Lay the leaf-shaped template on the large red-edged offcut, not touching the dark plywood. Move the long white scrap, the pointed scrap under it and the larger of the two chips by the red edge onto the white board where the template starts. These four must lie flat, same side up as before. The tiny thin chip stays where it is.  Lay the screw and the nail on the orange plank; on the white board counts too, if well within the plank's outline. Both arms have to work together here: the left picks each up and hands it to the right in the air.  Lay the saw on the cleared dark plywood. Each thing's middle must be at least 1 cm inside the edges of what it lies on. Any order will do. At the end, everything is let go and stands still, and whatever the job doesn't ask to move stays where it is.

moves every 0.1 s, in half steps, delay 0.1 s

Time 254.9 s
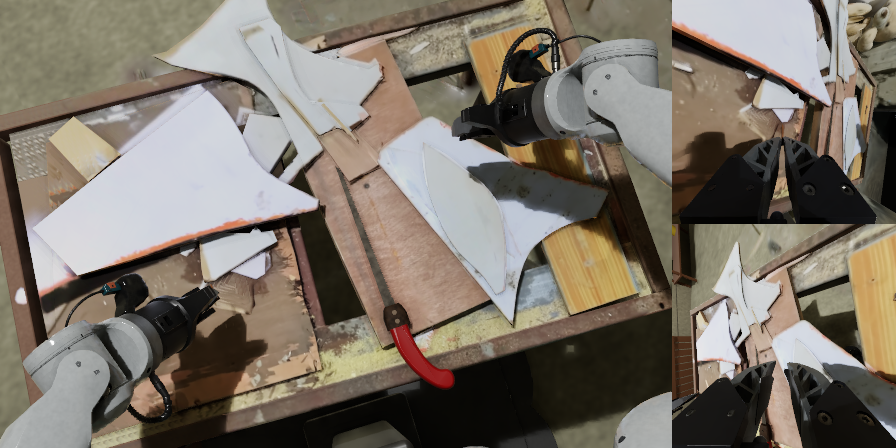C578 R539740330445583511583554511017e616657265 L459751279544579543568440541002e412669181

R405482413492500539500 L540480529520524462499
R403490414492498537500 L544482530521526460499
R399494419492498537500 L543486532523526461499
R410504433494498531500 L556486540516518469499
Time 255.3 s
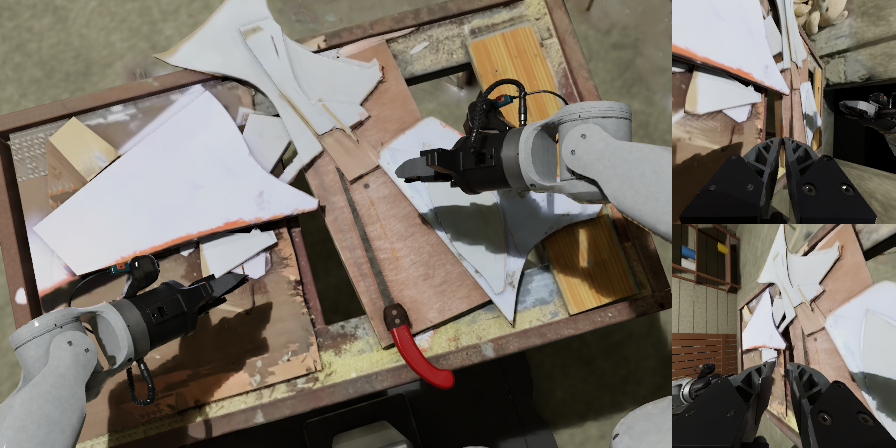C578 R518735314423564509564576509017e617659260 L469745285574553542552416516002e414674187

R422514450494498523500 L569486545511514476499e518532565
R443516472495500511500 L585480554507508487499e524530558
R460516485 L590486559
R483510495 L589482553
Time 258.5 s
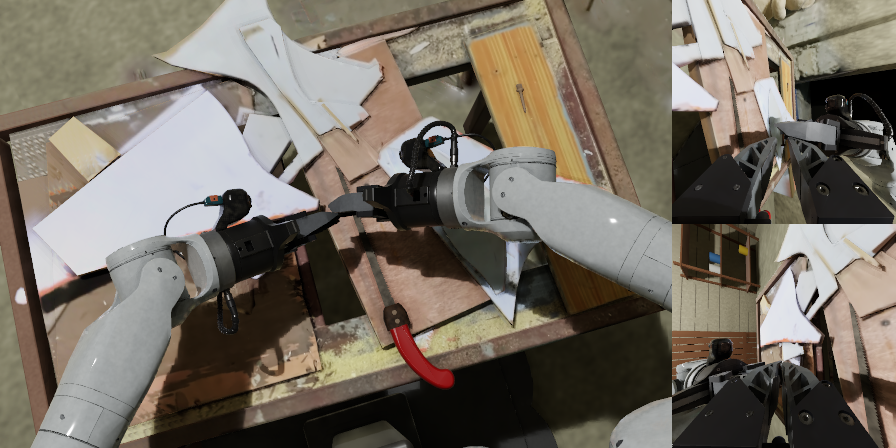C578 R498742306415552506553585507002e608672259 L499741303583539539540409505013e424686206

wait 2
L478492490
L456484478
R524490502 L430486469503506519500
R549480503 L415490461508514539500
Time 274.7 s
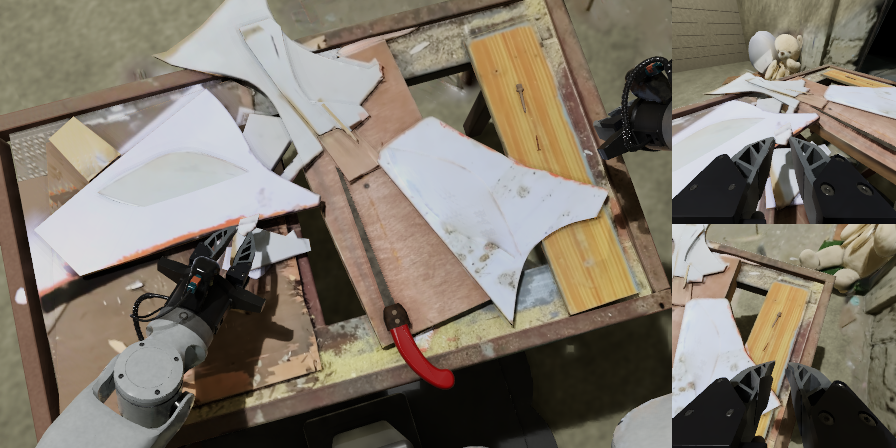C578 R591740337475590536583500556018e628633256 L468752303535549580592500460017e414676193

L611468558503512497490
L610474562502514499490
L613490559500514500490
L610498560502514501490
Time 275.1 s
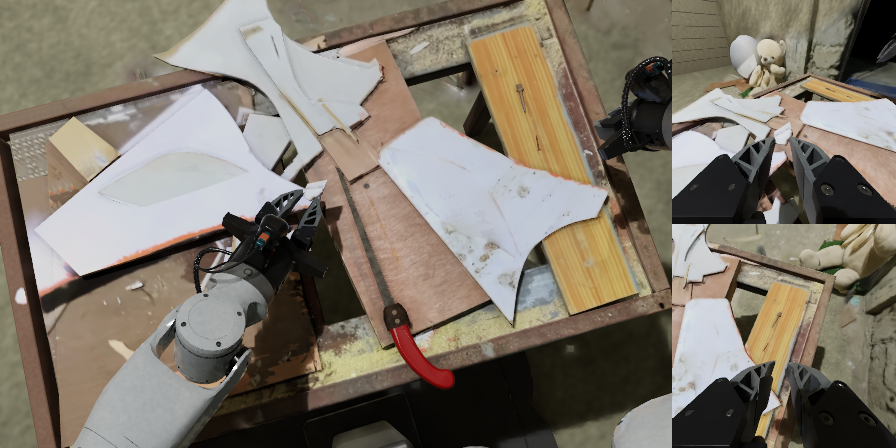C578 R591740337475590536583500556018e628633256 L495747316544548576587500450016e427686204

L611512558502514499490
L607524557500514500490e585530570
L594546550500514500490e588522567
L581562546500512500490
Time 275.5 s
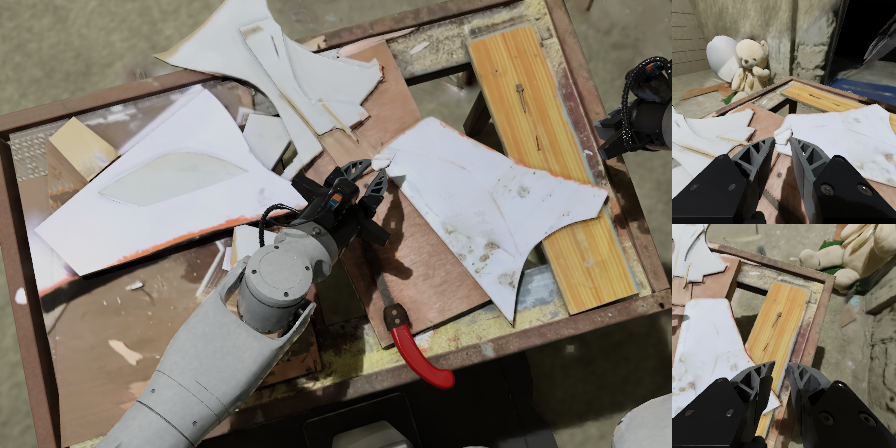C578 R591740337475590536583500556018e628633256 L515751326552547572581500442016e439692217

L548576531499510502490
L526572519499508502490
L502564507
L501544504
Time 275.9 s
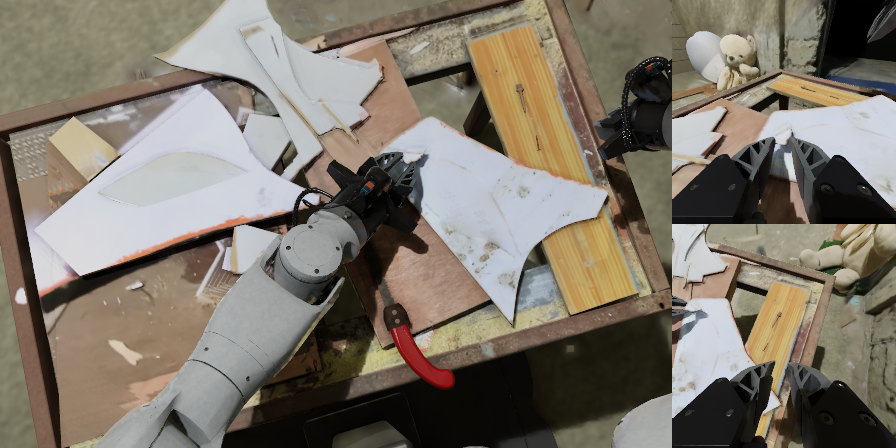C578 R591740337475590536583500556018e628633256 L525766331556547568577500436016e453693228

L499520502
L499504502
hold
hold
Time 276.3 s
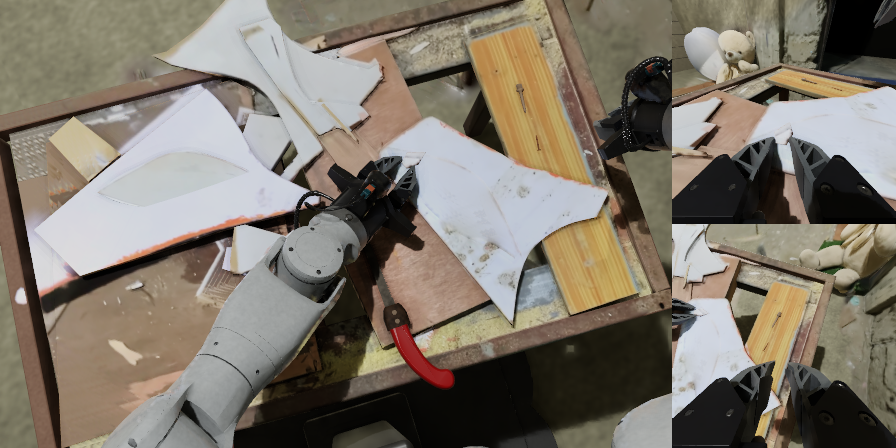C578 R591740337475590536583500556018e628633256 L525769331556547568577500437016e455693229

hold
hold
L499500502500500500514
L499500502500500500513
L499500502500500500510
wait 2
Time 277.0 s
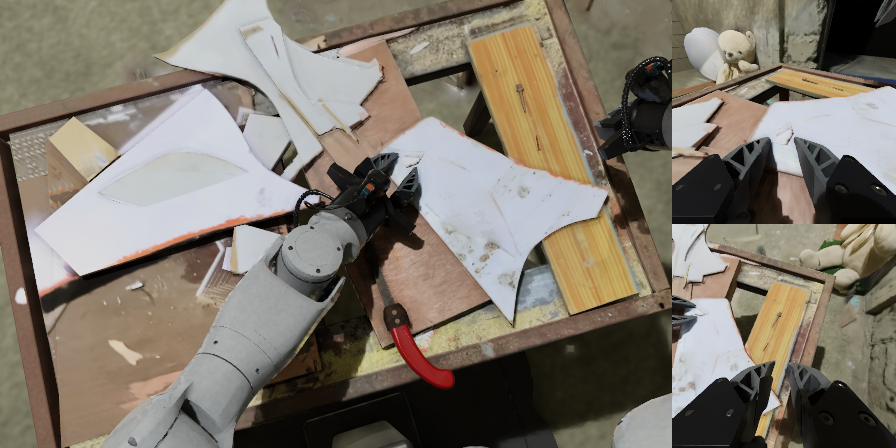C578 R592740337475590536583500556018e628633256 L525769331556547568577500436028e455693230

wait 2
L499476498
L495454497
L472432480494504507500
L450422462486510515500
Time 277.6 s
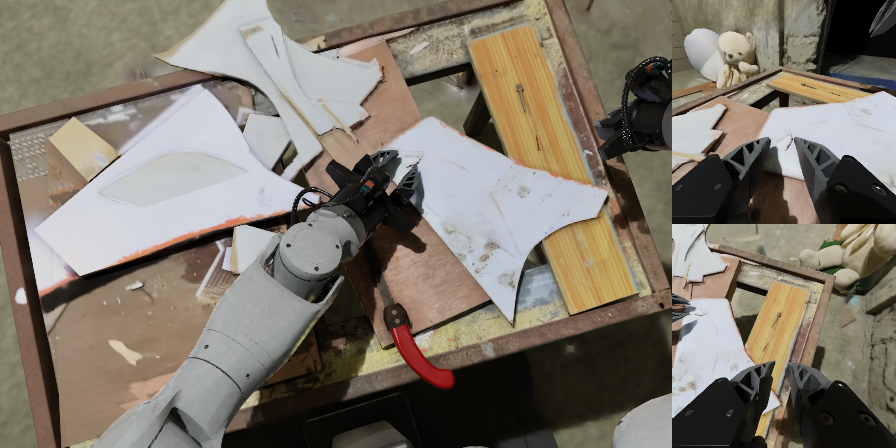C578 R592740337475590536583500556018e628633256 L522762329555552565576500435028e447692226

L428434450485514517507
L419456439483518518507
L407488436481516524509
L407500438482516522506e436468475
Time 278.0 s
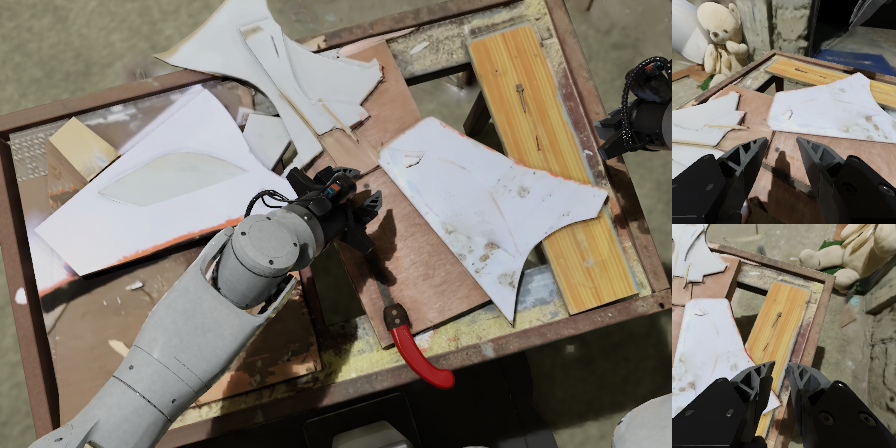C578 R592740337475590536583500556018e628633256 L505754317553568551568501427037e430687220

L416522436480516522509e450472478
L417534445482514522506
L437538456485512517508
L449542468488510513506
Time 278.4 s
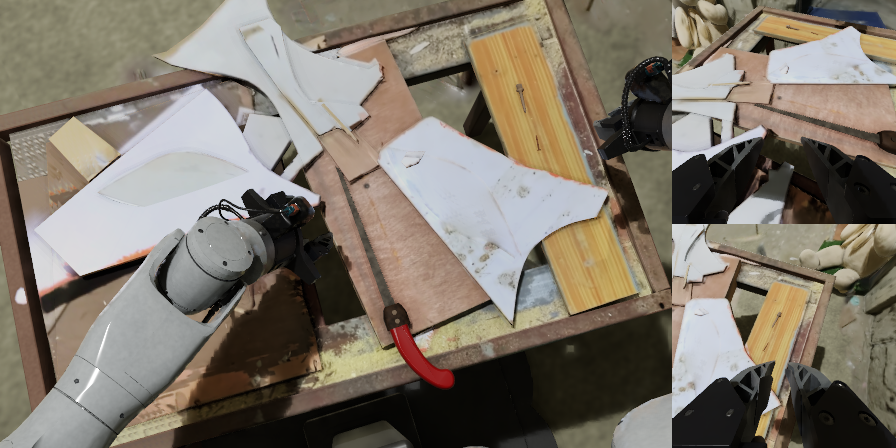C578 R592740337475590536583500556018e628633256 L489760305547581535560500420048e421681218

L470540480494506509500
L482534491
L493520494
L497510495
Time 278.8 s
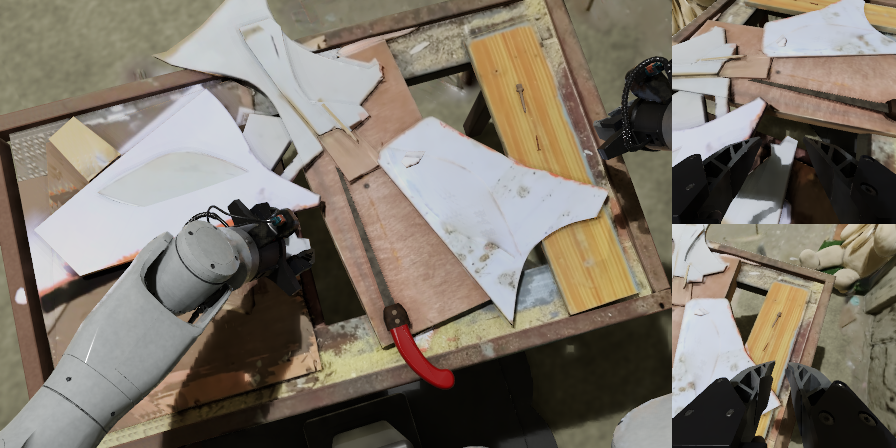C578 R592740337475590536583500556018e628633256 L485766302545584531558500418051e419680218

hold
hold
L502514499500498500500
L505526497500496500500
L503528497500496500500
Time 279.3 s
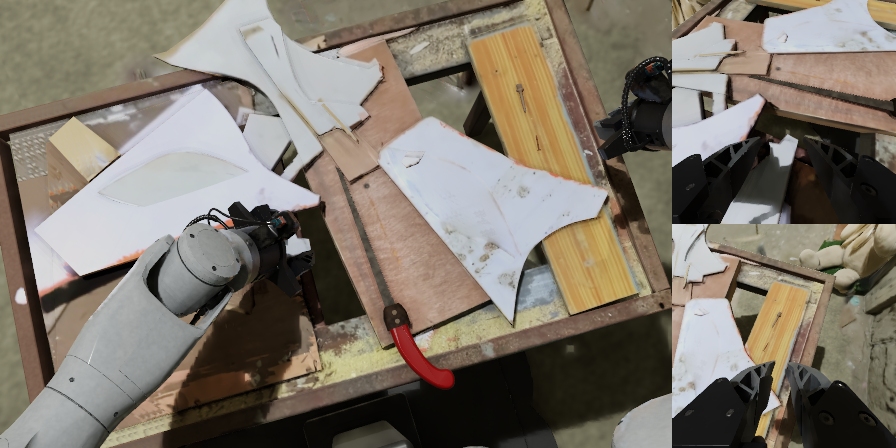C578 R592740337475590536583500556018e628633256 L485769302544584532559500419051e420681218

L501524496500496500500
L499514498
L501504498
L499500502500500500460
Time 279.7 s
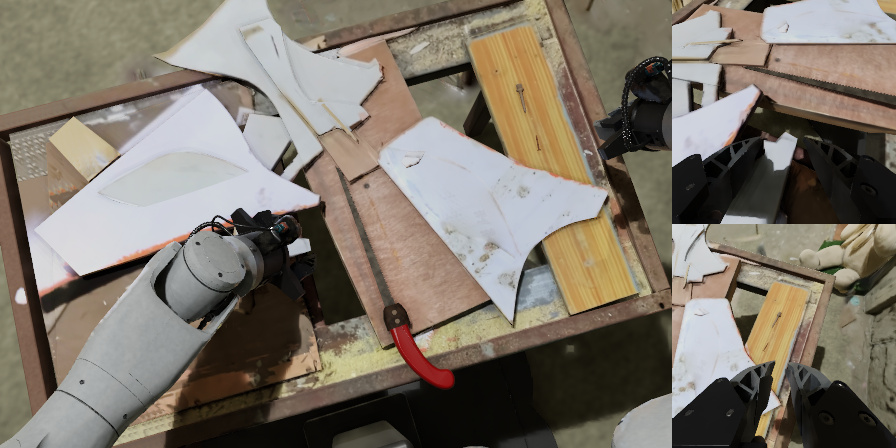C578 R592740337475590536583500556018e628633256 L486772302544584533560500420051e422682218

L500500500500500500460
L500500500500500500464
L500500500499500502482
L496502499498500501494
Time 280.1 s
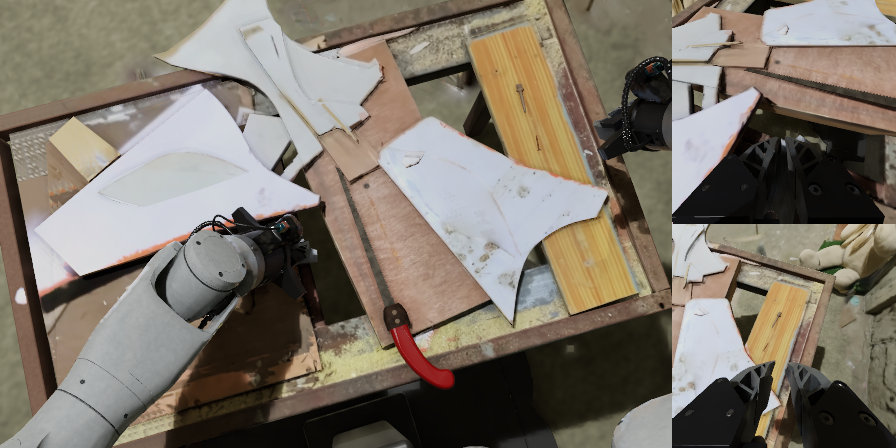C578 R592740337475590536583500556018e628633256 L486772302544584533560500420003e422682218

hold
hold
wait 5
L500492500
L500482500
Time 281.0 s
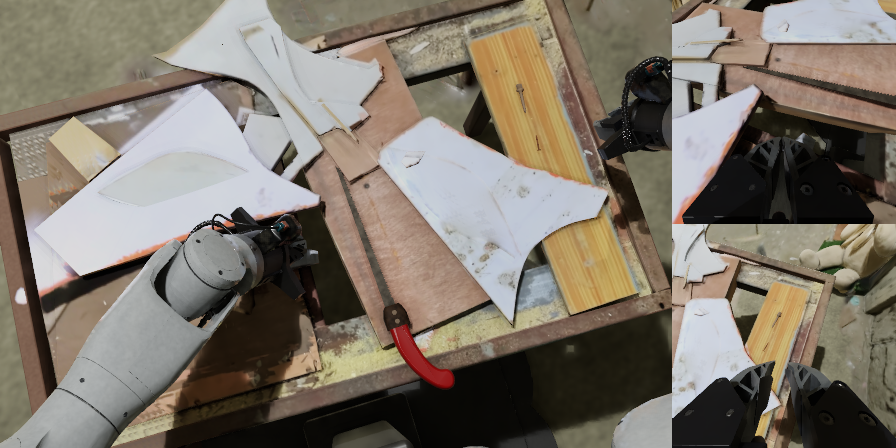C578 R592740337475590536583500556018e628633256 L486771301544584532560499420000e421682219

L499478498501512502537
L496480493499526504537
L492488483498536506540
L487494480498538506526
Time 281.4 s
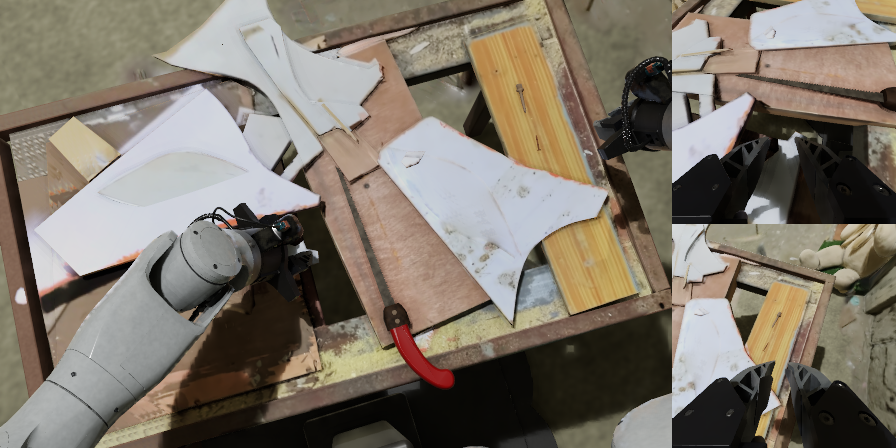C578 R592740337475590536583500556018e628633256 L486767299547585524546500411043e419679221

L486500482498530506513
L489502489500520506500
L494502492499510502500
L495502497
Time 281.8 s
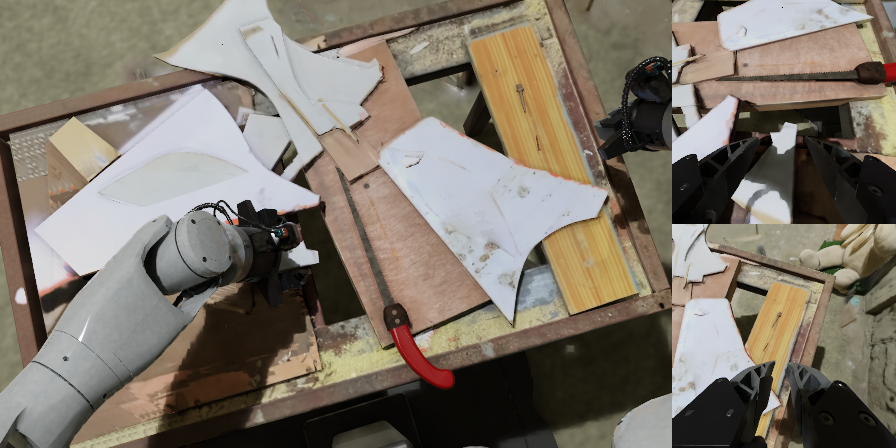C578 R592740337475590536583500556018e628633256 L485767296548586515531500405055e417676225

L494502500
hold
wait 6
L500514500500502500500
L498528501500504500500
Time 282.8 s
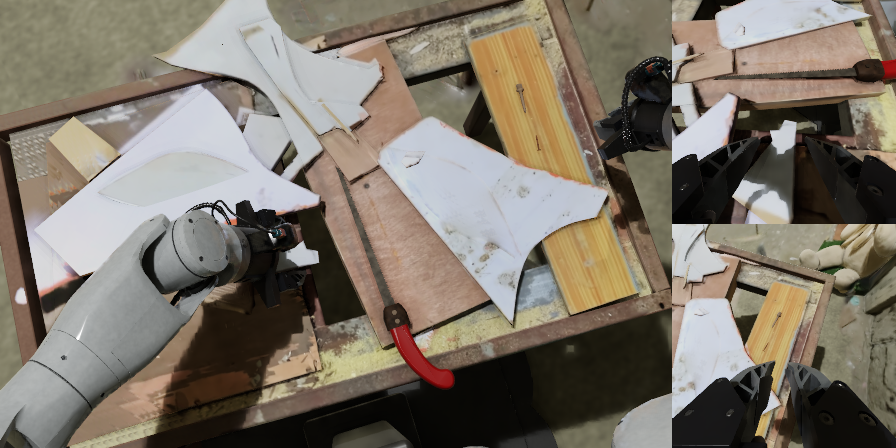C578 R592740337475590536583500556018e628633256 L484768296548586515530500405055e417676225

L499530502499506502500
L499526502
L501512502
L500504500
